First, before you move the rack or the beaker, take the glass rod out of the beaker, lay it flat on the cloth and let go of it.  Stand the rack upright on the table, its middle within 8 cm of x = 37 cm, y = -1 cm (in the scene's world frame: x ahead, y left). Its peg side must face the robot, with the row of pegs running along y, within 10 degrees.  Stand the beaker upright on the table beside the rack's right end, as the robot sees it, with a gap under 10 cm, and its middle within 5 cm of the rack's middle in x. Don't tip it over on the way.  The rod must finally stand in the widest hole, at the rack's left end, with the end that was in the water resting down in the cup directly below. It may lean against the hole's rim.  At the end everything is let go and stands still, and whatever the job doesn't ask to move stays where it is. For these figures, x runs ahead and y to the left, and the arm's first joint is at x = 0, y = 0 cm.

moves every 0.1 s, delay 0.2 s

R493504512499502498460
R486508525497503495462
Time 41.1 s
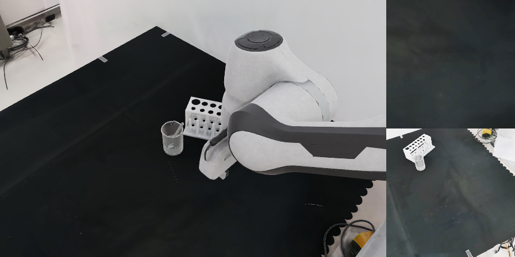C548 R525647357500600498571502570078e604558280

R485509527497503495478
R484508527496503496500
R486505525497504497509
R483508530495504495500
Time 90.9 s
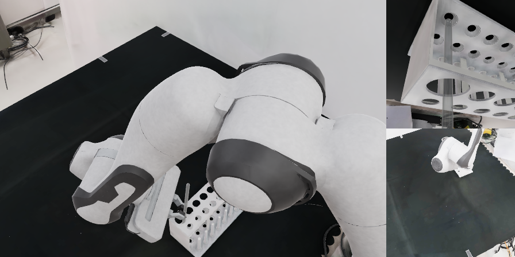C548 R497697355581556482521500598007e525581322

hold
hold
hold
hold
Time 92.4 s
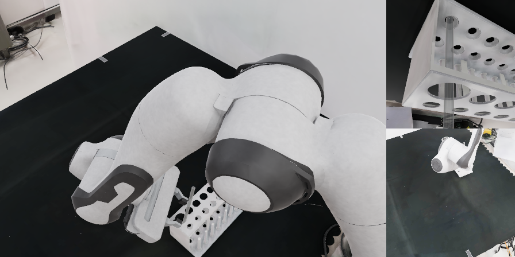C548 R496697355581556482522500598048e525582322

R472462506
R478457504
R483455503
R492472500
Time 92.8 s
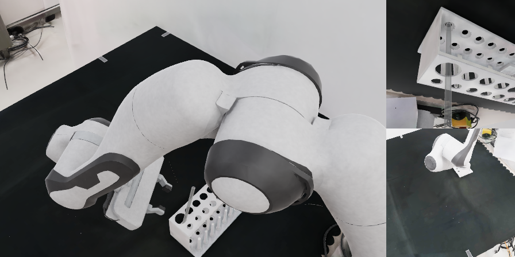C548 R484682358581556482522500598048e525582322

R498492500
R502506499
R501503500
R499497500
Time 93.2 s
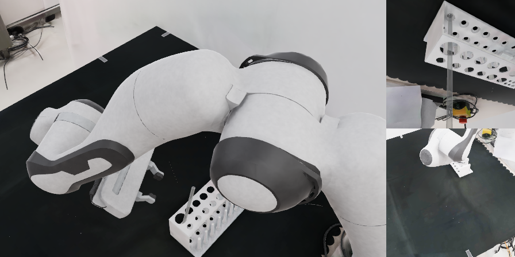C548 R483676358581556482522500598048e526580322

R500497500
hold
hold
hold
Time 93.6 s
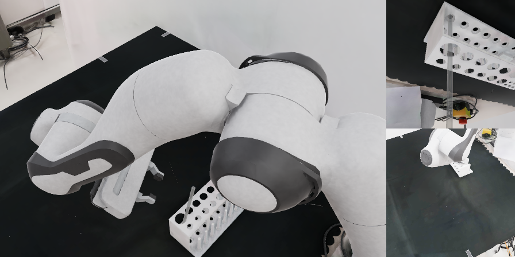C548 R482675358581556482522500598048e526580322

hold
hold
hold
hold
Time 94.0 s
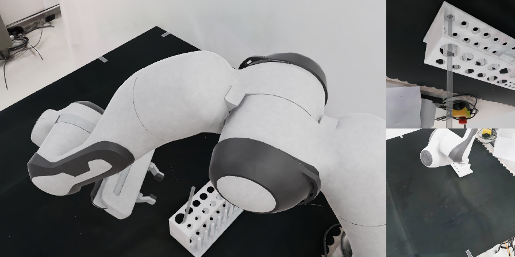C548 R482675358581556482522500598048e526581322

hold
hold
hold
hold
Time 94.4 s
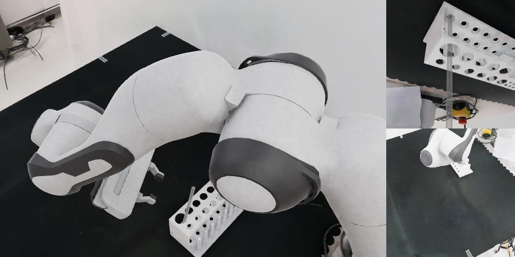C548 R482675358581556482522500598048e526581322

hold
hold
hold
hold
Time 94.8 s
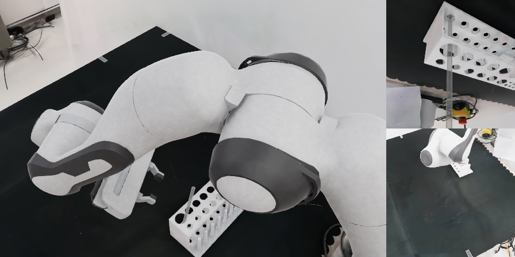C548 R482675358581556482522500598048e526581322

done
